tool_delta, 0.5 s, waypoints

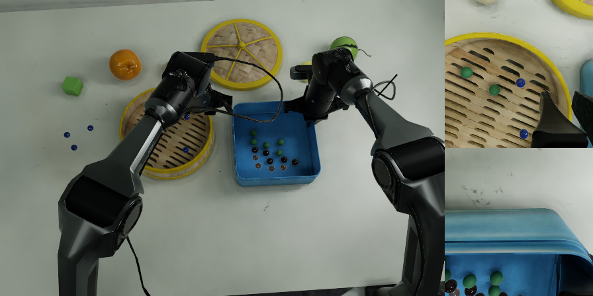R 205 830 381, 1 100 -8, 100 -1 5, 3. L -56 758 380, 3 98 19, 100 -1 -8, 27. Camera 855, -1 94 35, 100 1 0

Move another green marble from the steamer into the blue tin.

R500500500500500500497 L508387515500493511501
